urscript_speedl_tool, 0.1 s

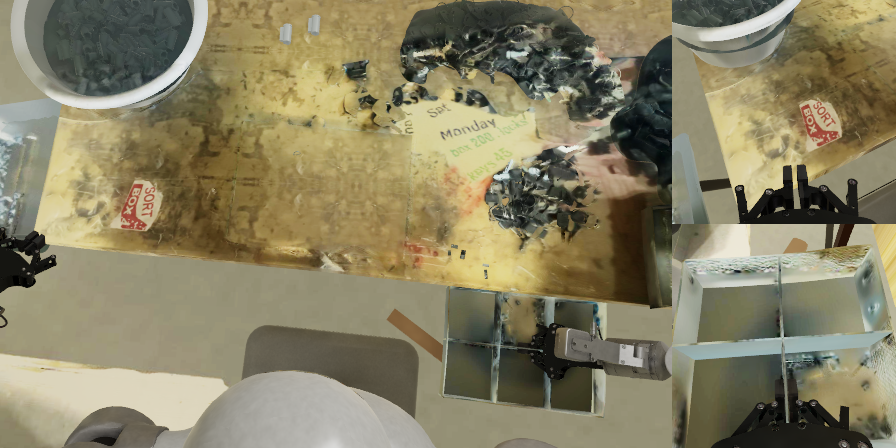R 325 1017 1, -71 69 8, 12 0 99, 3. L -437 828 153, 37 59 72, 89 1 -46, 4. Camera 958, 0 98 21, 100 0 0

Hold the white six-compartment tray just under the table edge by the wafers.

speedl(in_tool([0.012, 0.007, 0.013, 0.00, 0.00, 0.00]), a=5) # right
rq_move(255) # right
speedl(in_tool([0.000, 0.000, 0.000, 0.00, 0.00, 0.00]), a=5) # left
rq_move(244) # left
